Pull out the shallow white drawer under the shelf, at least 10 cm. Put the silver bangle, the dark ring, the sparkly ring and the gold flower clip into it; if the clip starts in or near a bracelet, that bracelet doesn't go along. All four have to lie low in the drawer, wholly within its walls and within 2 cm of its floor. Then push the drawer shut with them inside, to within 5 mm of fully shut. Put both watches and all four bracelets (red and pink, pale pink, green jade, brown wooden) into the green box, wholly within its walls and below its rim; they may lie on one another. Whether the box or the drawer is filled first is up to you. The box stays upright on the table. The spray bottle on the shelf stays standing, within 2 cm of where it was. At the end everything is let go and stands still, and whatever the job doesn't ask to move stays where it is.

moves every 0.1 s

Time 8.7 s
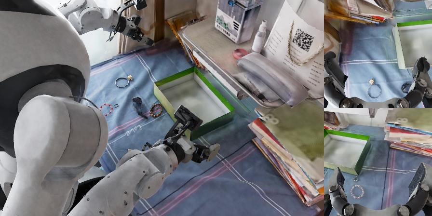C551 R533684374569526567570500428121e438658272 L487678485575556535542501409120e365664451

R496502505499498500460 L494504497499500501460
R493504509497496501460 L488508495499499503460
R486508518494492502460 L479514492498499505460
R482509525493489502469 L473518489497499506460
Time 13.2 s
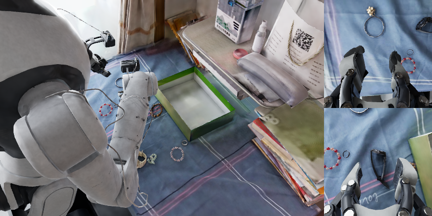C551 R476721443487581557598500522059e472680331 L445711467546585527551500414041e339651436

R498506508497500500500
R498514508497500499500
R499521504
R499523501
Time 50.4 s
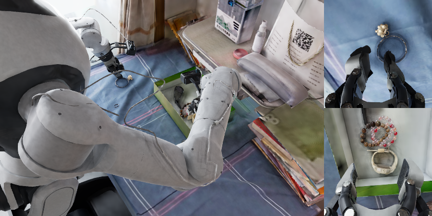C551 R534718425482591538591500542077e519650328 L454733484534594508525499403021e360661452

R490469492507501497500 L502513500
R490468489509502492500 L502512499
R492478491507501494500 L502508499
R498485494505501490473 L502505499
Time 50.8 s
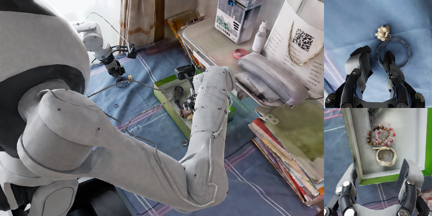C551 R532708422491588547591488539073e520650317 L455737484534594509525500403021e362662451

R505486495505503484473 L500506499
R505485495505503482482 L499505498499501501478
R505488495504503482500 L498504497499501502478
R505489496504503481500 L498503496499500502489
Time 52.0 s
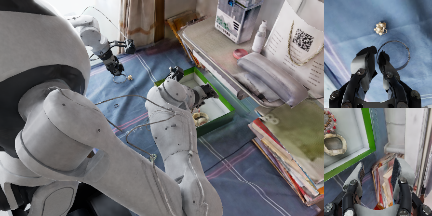C551 R542693419559555558558420517051e516653305 L454729483534594508525499403003e359660452

R503496497502502489500 L499482501501500498498
R506490498504503484500 L498482500501500498498
R506492497503503482500 L499487501
R506493497503503482500 L500495501
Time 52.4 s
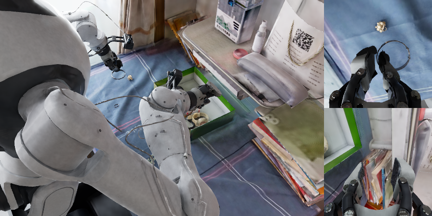C551 R546689418573536558538408510051e514655306 L453724483535593508525499403003e357659452

R507493497504503482500 Le497495505
R506494497503503484500e490512503 L501498500e497495506
R503498498502502490500e491510502 L501498500
R502498498502502492500 L502498500
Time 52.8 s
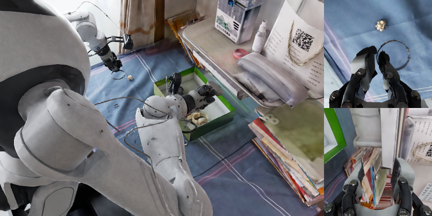C551 R548686417580518557519402505051e512658307 L453724483535593508525499403003e356658454

R504496498502502491500 L502498501
R504497498502502491500 L502498501
R503497498502502492500 L502498500
R503497498501502492500 L502498500
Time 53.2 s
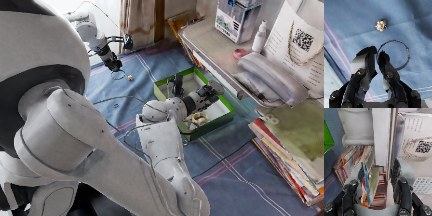C551 R550684417584506555506400501051e511660308 L453724483535593508525499403003e356658454

R503497499501502491500e491509502 L502498501
R502499499501501495500e492508500 L502498501
R500502499 L502498501
L502498501
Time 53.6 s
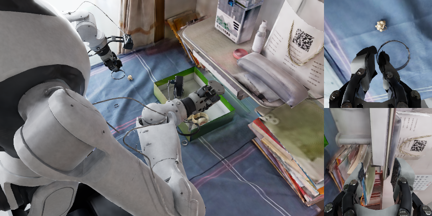C551 R551683417584500554500400500051e509662309 L453724483535593508525499403003e356657454

L502498501
hold
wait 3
R503500501
R506500503
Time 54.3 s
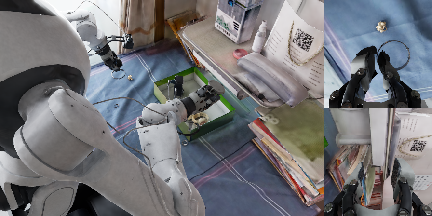C551 R551683417584500554500400500051e509662309 L453724483536593509525500403003e356657454

R513500507
R517499511
R517498510
R515499508e499502507
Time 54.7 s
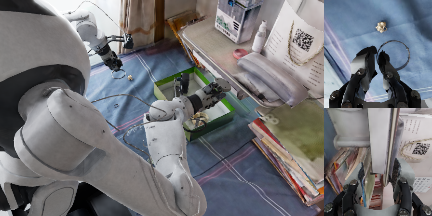C551 R556683421584500554500400500051e510661312 L453724483536593509525500403003e356657454

R510499506e498503505
R506501504
R502501502500500500460
R501500501500500500460
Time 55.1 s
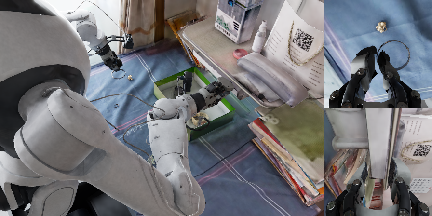C551 R558683422584500554500400500033e509662313 L453724483536593509525500403003e356657454

R501499500500500500462
R501500500500500500474
R498500498500500500474
R494500496499500500474
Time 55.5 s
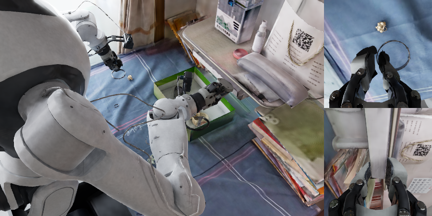C551 R558683422584500554501400499027e509662312 L453724483536593509525500403003e356657454

R485500491
R479500486
R473500483
R471500482
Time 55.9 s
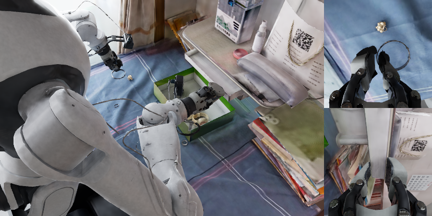C551 R549683416584500554501400500027e507663308 L453724483536593509525500403003e356657454

R482500489e488507488
R487500492e487508490
R486500491
R486500491
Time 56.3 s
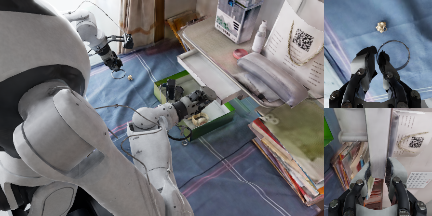C551 R543683412584500554501400500027e504665303 L453724483536593509525500403003e356657454

R490500494
R492500495
R491500495e488506493
R491500495e486507492
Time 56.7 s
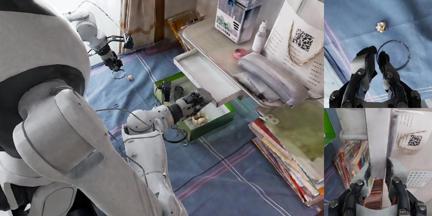C551 R540683410584500554500400500027e501666301 L453724483536593509525500403003e356657454

R492500495
R495500497
R495500497
R494500496
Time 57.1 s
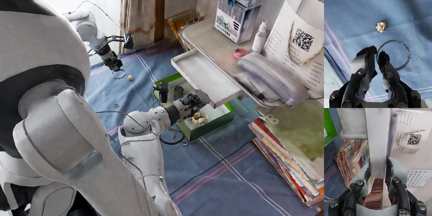C551 R538683408584500554501400500027e499667299 L453724483536593509525500403003e356657454

R494500497e489505495
R494500497e487506494
R494500496
R495500497
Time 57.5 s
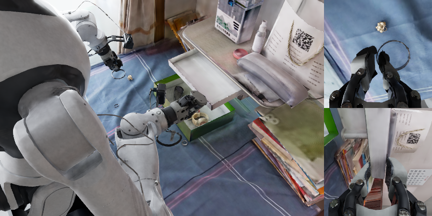C551 R536683407584500554501400500027e496668298 L453724483536593509525500403003e356657454

R497500499500500500526
R499500500500500499526
R499500500500500499523
R499501500500500500506e495502498
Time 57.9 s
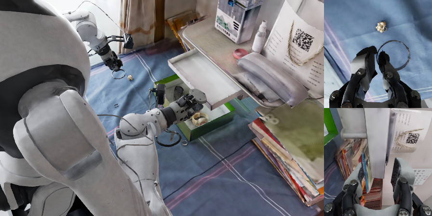C551 R535683407584500554500400500051e496668297 L453724483536593509525500403003e356657454

Re495502498
hold
hold
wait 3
R494500496 L504495497500500498498
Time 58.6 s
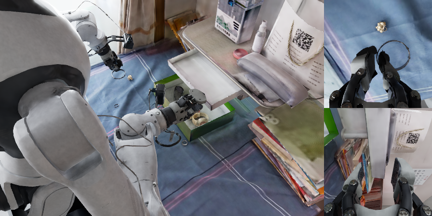C551 R535683406584500554500400499052e494669297 L454723483536593509525500403003e356658454

R488500492 L508489494501500497498
R484505489501501503500 L515481490501500495498
R484508489503503506500 L519475487501500494498
R485508491503503506500e482507495 L519475488502500494498
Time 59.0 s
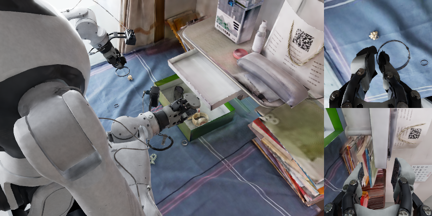C551 R529684402586502552504400497052e491670295 L460715480542590511525500403003e357658453

R489508495504503508487e480508498 L520474488502500493498
R494511496505504510487 L521474486501500493498
R496511497506505511491 L522472486502500493498e506500505
R498508498504503507500 L515481491501500495498e504498507
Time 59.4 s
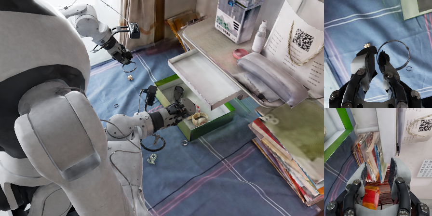C551 R527688401587510548516402490039e485672295 L468705475550585513526499403003e359659453

R498507499504503507500e482507501 L515481491501501495498
R498510498504504509500e477509502 L518477488502500495498
R497513497505506511500 L522472486502500493498
R499509498504504507500 L516481489501500495498
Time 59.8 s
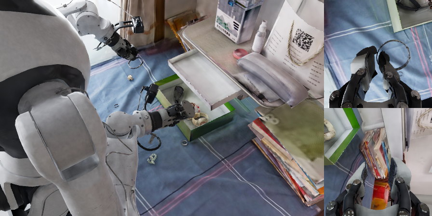C551 R526691401588517544527405483039e478675296 L475697471557581515526500403003e362661455

R499508499504503507500 L515481490501500495498e508499507
R499511498504504509500e481505503 L518476488501500494498e511499509
R498511499505505510500e476507505 L522471486502501493498
R498509498504504507500 L515481490502501495498
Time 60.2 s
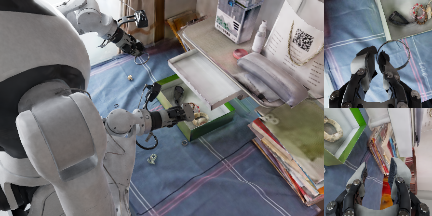C551 R526695400588525540536410477039e473677297 L481688467563576517526500403003e367661457

R498508498504504507500 L515481490501500495498
R498511499505504509500 L518477489501500494498
R498511499506505510500 L523471485502500493498e520501509
R499507499504503507500e483503504 L515480490501500495498e514497511
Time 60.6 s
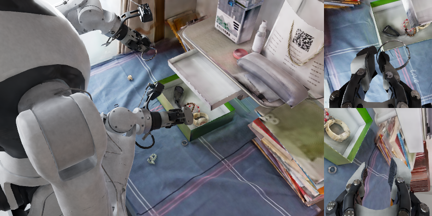C551 R525698400587532537544416469039e469678299 L488679463568571519527500404003e373662458

R498509498504504508500e480503504 L517482488502501496498
R497514497506506512500 L521482485502500495498
R497511498505505510500 L520483485501501495498
R498511498506506511500 L520488484500501497498e524500506
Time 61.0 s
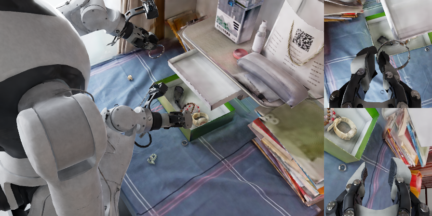C551 R524703399584542534553425461039e463679300 L496672458572566520527500404003e381663460

R497515498508507515500 L525490482500500497498e530500506
R497516498509508516500e481502508 L529493477
R497516498509508515500e480502508 L529497476501500499498
R496518498509508516500 L529500475
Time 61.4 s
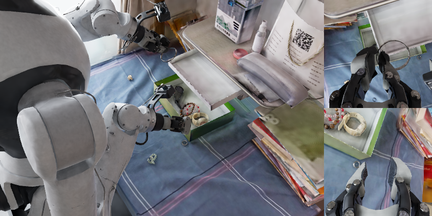C551 R523709399576556531563444447039e458679303 L507670451574564521527500404003e394664460

R497518497509508516500 L529501475
R497517497509508515500 L528501475e533497496
R497517498508508515500 L528501475500500499498e532496495
R497515498507507513500 L528500476
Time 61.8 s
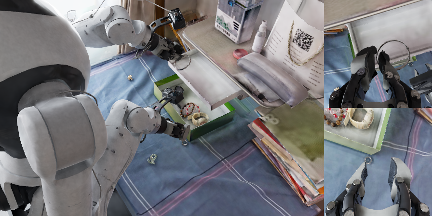C551 R521716398566568531567465435039e454680305 L518670441574563521528500404003e407664457

R498512498506506510500 L528501476
R498511498505504509500 L529501476
R498511498504504509500 L528501476500500499498
R499510498504504508500 L528501476
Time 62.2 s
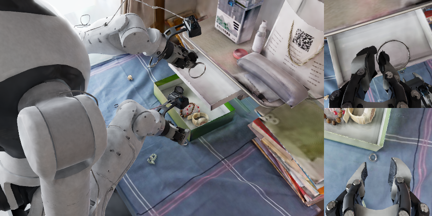C551 R520720398559574532566478429039e453680306 L530671432575563521528499404003e418663451

R498510499504504508500 L528502476
R499507499502503505500 L517501485
R499507499502503505500 L513505490500500501498
R497509499504503507500 L514510492500499503498e512500483
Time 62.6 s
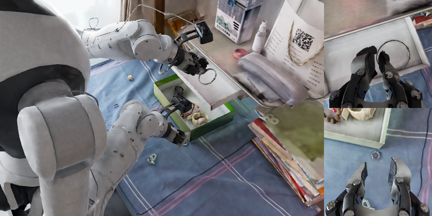C551 R520723398554578533565487425039e451680307 L537672427574563521528500404003e425662446

R498510498505504508500 L512510492500500503498e510501483
R498510498504504508500 L507509496499500503498
R498509499503504507500 L504510500499499503498
R498508499503503506500 L504510499499500503498
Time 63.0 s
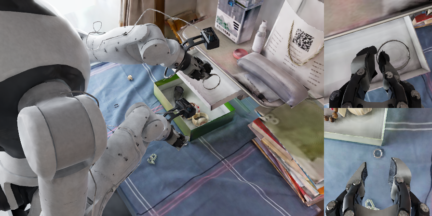C551 R519727397547581534562498421039e450680308 L540676425572566521528500404003e428662442

R499505500502502504500 L504509500499500503498
R500502499 L503509501499500503498
R499501501 L502505500
L502505500500500502498
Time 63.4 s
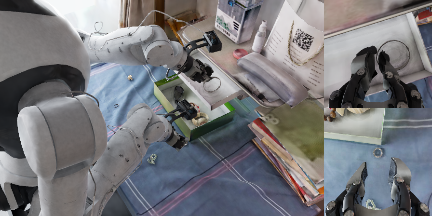C551 R519727397546582535561500421039e450680308 L541679426570569520528500404003e429662441

L502505500500500502498
L501506501499500502498
L501506501499500502498
L502506501499500503498
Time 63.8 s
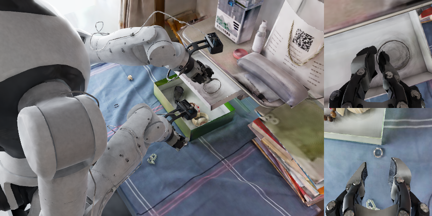C551 R519727397546582535561500421039e450680308 L541681426567571520528500404003e430662441

L502506500
L502502500500500501517
L500501500500500500517
L500500499500500500513
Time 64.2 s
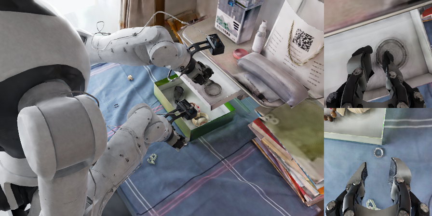C551 R519728397546582535561500421039e450680309 L542682426567572520528500404017e431661441

hold
hold
hold
R502502501499500502500 L498493499501500498500
R504504503498501504500 L497486498501500495500
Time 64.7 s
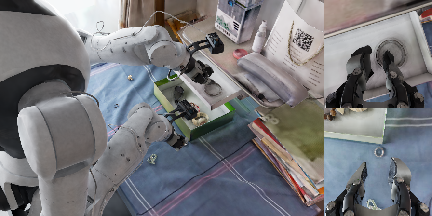C551 R519728397544583534561500420039e451680310 L542680426568570520529500404018e430661441

R509506505496501505500 L489478499502501492519
R511508506495502506500 L482473502503501491519
R510505505497501504500 L485481502502500494513
R509507504497501504500 L481491507
